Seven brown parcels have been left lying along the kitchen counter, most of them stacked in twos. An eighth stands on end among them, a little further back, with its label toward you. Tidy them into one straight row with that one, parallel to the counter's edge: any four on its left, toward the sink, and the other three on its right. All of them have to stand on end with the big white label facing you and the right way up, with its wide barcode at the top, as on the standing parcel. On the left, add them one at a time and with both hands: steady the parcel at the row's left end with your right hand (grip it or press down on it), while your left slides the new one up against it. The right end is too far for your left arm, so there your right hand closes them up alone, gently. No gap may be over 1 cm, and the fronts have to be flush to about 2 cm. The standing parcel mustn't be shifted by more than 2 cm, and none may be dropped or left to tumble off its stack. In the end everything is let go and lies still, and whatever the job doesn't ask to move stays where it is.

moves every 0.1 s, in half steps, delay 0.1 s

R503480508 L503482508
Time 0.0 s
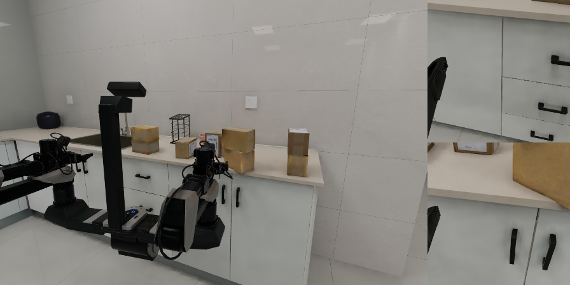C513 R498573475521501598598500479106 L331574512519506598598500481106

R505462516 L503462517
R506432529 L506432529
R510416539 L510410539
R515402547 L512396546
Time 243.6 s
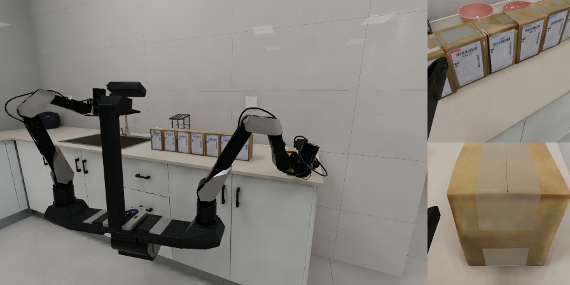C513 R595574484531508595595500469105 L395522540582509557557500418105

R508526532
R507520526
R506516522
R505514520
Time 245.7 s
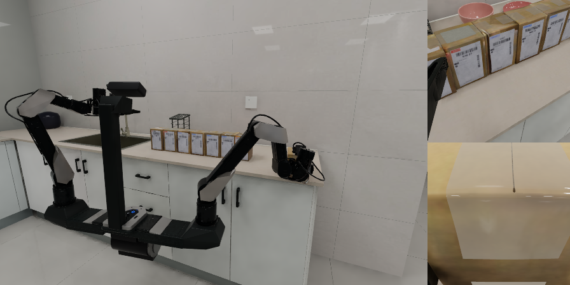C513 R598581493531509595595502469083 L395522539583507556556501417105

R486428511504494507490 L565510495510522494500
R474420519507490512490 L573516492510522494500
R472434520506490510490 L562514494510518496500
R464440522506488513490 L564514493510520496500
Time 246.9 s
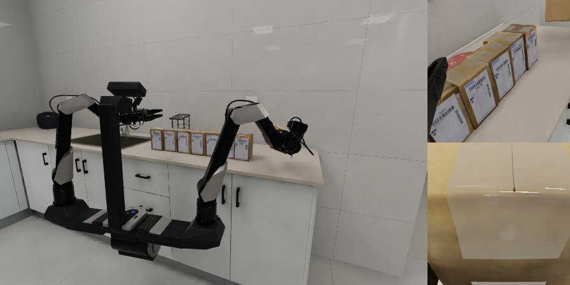C513 R576552504504508600590543493083 L435524535598484513516519403105

R451452516503486520490 L565510495511520495500
R445448518503484524490 L571504494514522492500
R451456516503486517490 L561504495512518493500
R457458517501486513490 L547510497507512496500
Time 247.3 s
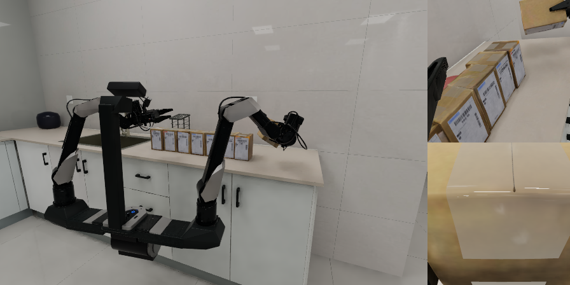C513 R568545507495507600583555500083 L446525534598480500505525403105

R459462518501486513490 L536504497507510496500
R462462519502486511490 L530500495507510496500
R469468514503488508490 L524502497505508497500
R479480508501492506490 L515504498
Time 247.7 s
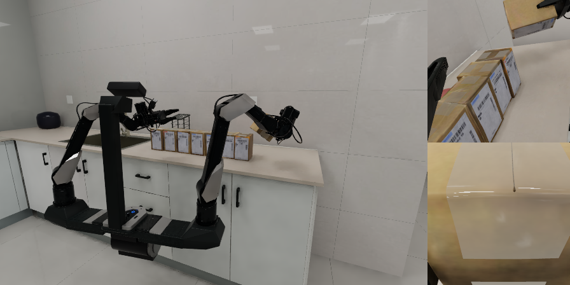C513 R561539511486506599577563507083 L451526533597478493500528404105

R483484506501494502490 L506502499
R483484506502494503490
R484484508502492503490
R485486507501492502490
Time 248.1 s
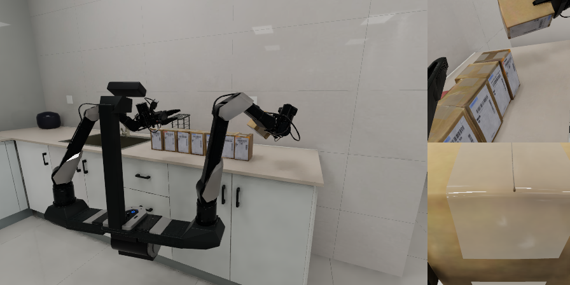C513 R559537512483505598575565510083 L452526533597478493500529404105

R487488506499494503490
R487488506501494502490
R487486506502494503490
R489488502
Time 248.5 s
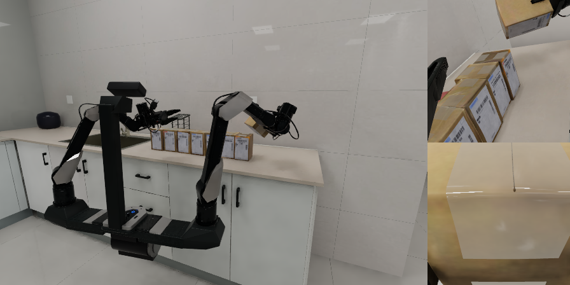C513 R557536513480505598573568512083 L452526533597477493499529404105

R493492500
R496496498
R497498499
hold
hold
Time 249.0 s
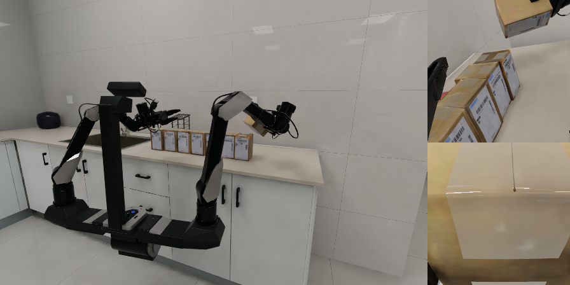C513 R556535514479504598573567513083 L452526533597477493499529404105

hold
hold
hold
R480494505497494507490 L489502502509502499500
R462488511492490514490 L479506504518504498500
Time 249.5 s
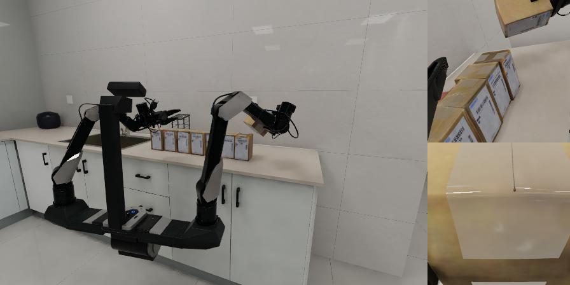C513 R555535514478504597571569513083 L452525532597477490498532405105

R444478516491486520490 L463512513524502497500
R433470518490482522490 L455514518527502495500
R447478514493486516490 L463510516521500496500
R448478515492486517490 L459512525521502496500
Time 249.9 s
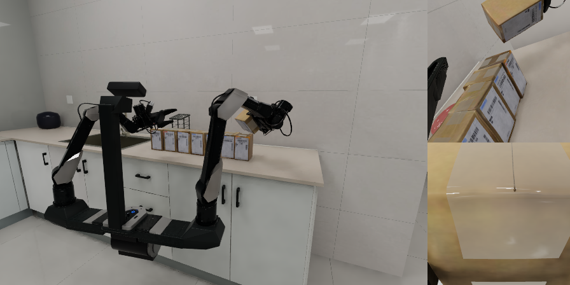C513 R543531517467507594559579515083 L445528533596477483497548413105

R440478516488484519490 L449516532526506496500
R447480517491486515490 L453516538521500496500
R449486520487486517490 L465528545521496499500
R439488523485484521490 L468532548528498497500
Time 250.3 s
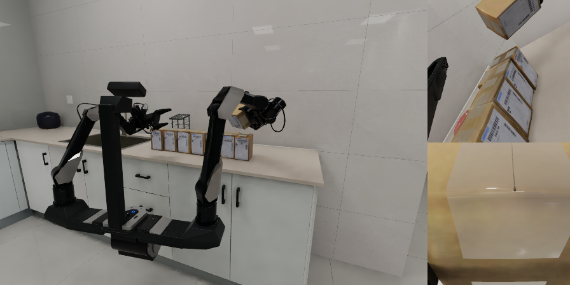C513 R533528519457509590548587514083 L437530538594477475495564423105

R450488522489486516490 L476526545520496497500
R451492523488486515490 L486526546521496496500
R441492527481484519490 L491526543530498495500
R453494522487486513490 L494520539521496496500
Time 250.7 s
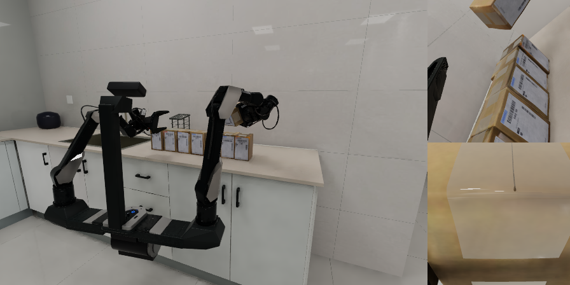C513 R521525524447511584534594509083 L434535545594479471498578437105

R455498526485488514490 L508522535520500497500
R448502530477490519490 L520522532527506495500
R452502525484490512490 L516520530518504496500
R449500520486490511490 L520522525512504497500
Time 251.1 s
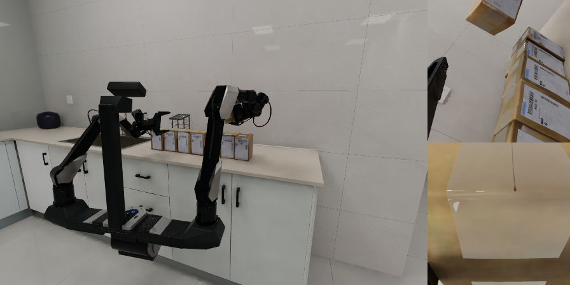C513 R512525529439515578523597499083 L437539550592481466499586450105

R440502521479492515490 L528518518514506496500
R447502517484492512490 L523510514510504496500
R445504513486492511490 L513510506
R438508515477494516490 L503502501
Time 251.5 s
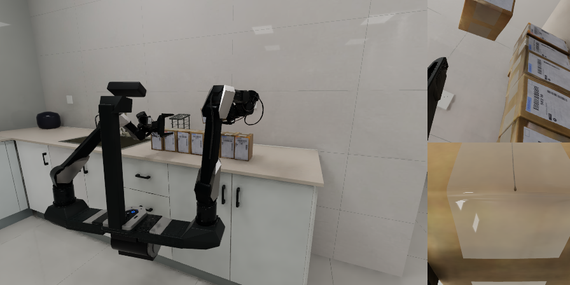C513 R502525532434518573512598487083 L441542553591482462500590456105

R446508512484492512490
R446512512486492511490
R440520516478492514490
R445518513483490511490
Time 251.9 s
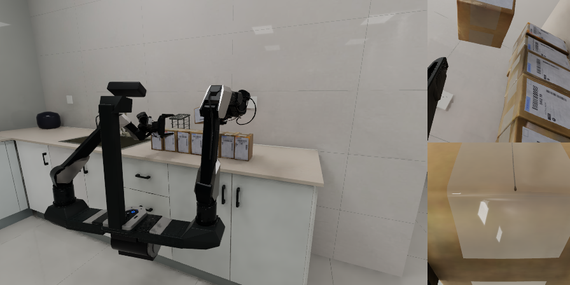C513 R490528535429521567502596473083 L441542553591482462500590456105

R450522514486488508490
R456528520484490508490
R457534522481490507490
R467528518487492506490
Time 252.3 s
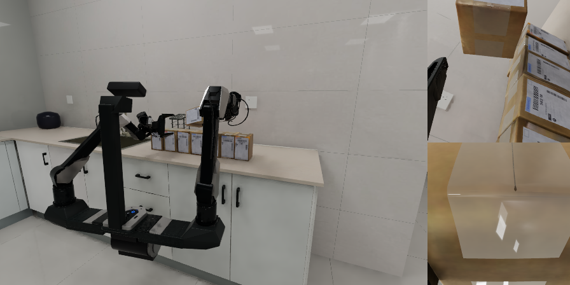C513 R481531537423523559499593464083 L441542553591482462500590456105

R481518512492496503490
R485516509494496501490
R485516509494496501490
R486516511494496501490
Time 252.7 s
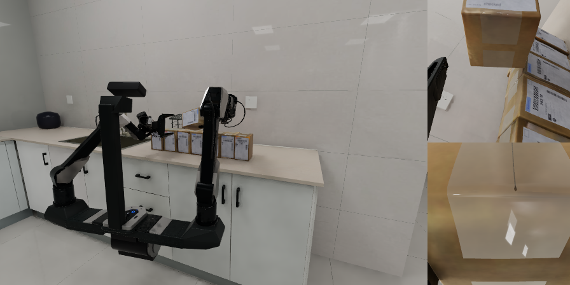C513 R477533538420524556499591460083 L441542553591482462500590456105

R487514510494496501490
R489514509
R489514509496498500490
R489514509496498500490
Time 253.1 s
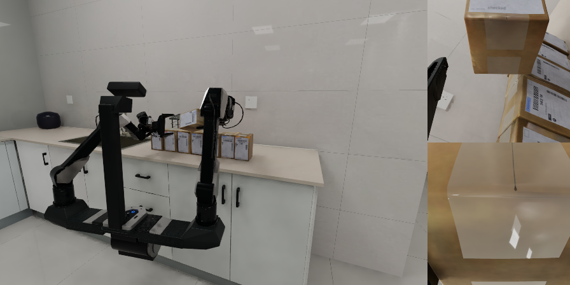C513 R474535539419524553499591458083 L441542553591482462500590456105

R491514508494498501490
R497510507
R500506504
R500504504
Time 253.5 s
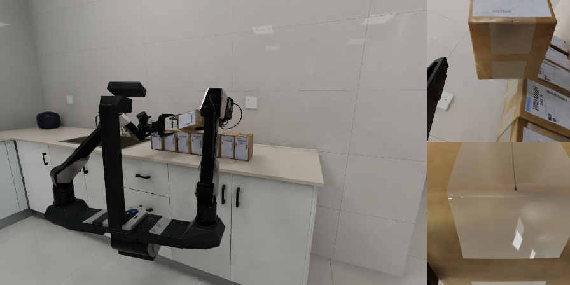C513 R473536540418525552499590456083 L441542553591482462500590456105

R502504503
R502504503
R502504503
R501502502
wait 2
